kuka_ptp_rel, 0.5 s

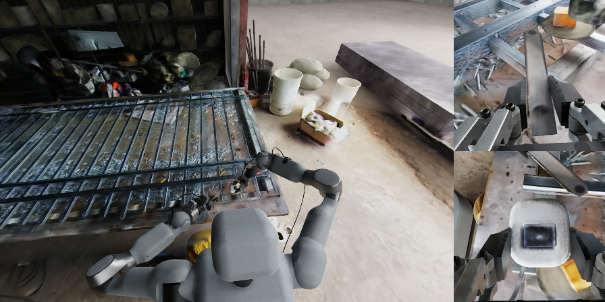R joints 41 52 -86 78 58 -13 -60, 519 -38 141, -8 57 -82, 99 13 -1, 51. L joints 32 -23 27 -120 -63 15 -7, 492 92 103, 66 -59 -47, -66 -75 1, 21. Camera -120 38 1153, 70 -4 -71, -9 -100 -3

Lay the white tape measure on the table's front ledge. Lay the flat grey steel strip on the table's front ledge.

R: PTP_REL {A1 0.61, A2 -8.16, A3 0.10, A4 6.03, A5 -6.33, A6 5.65, A7 -5.67}
R: GRIP(37.9)
L: PTP_REL {A1 -2.53, A2 2.73, A3 1.02, A4 4.16, A5 5.11, A6 -3.22, A7 19.30}
L: GRIP(9.7)
